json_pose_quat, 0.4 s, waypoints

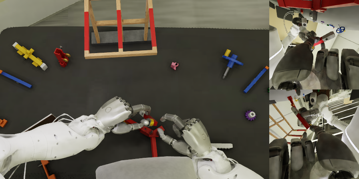R 343 -46 159, 36 92 -17, -83 24 -50, 23, tips -48 -75 196, -45 -104 196, -28 -73 100, -8 -77 94, 10 -85 84. L 375 0 123, 5 -88 -47, 85 -21 48, 12, tips -44 83 190, -45 103 189, -28 77 99, -7 79 94, 11 85 83. Camera 170 35 1015, 32 1 -95, 2 -100 0
{"right": {"position": [0.343, -0.046, 0.159], "rotation": [0.610, -0.580, 0.497, 0.211], "gripper": 0.023, "thumb": [-0.048, -0.075, 0.196], "index": [-0.045, -0.104, 0.196], "middle": [-0.028, -0.073, 0.100], "ring": [-0.008, -0.077, 0.094], "little": [0.010, -0.085, 0.084]}, "left": {"position": [0.375, 0.000, 0.123], "rotation": [0.458, 0.742, 0.431, -0.234], "gripper": 0.012, "thumb": [-0.044, 0.083, 0.190], "index": [-0.045, 0.103, 0.189], "middle": [-0.028, 0.077, 0.099], "ring": [-0.007, 0.079, 0.094], "little": [0.011, 0.085, 0.083]}}

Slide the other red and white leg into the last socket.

{"right": {"position": [0.345, -0.037, 0.156], "rotation": [0.615, -0.574, 0.498, 0.210], "gripper": 0.026, "index": [-0.044, -0.103, 0.195], "middle": [-0.028, -0.073, 0.099]}, "left": {"gripper": 0.000, "thumb": [-0.045, 0.082, 0.190]}}
